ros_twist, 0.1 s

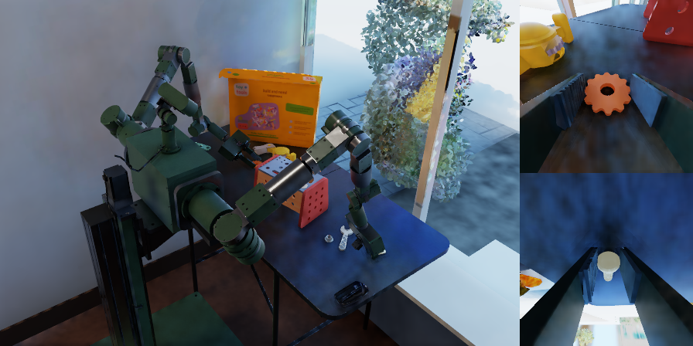R 529 -387 21, 37 -8 -93, 22 98 0, 24. L 538 316 17, 42 -76 -50, -87 -48 0, 51. Camera -584 -1270 1287, 48 67 -56, 81 -59 0

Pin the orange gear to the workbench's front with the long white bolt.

right_twist: {linear: {x: -0.006, y: 0.000, z: 0.048}, angular: {x: -0.02, y: 0.01, z: 0.04}}
right_gripper: {position: 0.000}
left_twist: {linear: {x: 0.000, y: -0.001, z: 0.049}, angular: {x: 0.00, y: 0.00, z: 0.00}}
left_gripper: {position: 0.010}
